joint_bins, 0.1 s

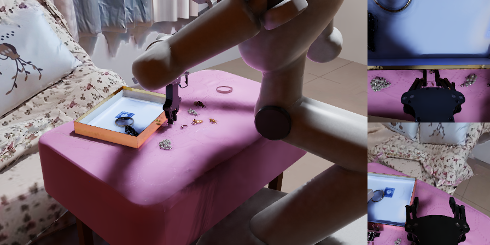R joints -7 21 -2 -126 28 61 -10, 466 -228 220, 81 11 -57, 15 -99 2, 69. L joints -55 11 88 -77 -142 21 78, 358 -8 24, 1 0 -100, 2 -100 0, 18. Camera -234 1141 704, 38 -79 -47, -90 -43 0

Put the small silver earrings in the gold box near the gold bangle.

128 128 128 128 128 128 128 255 129 127 129 130 129 129 126 70
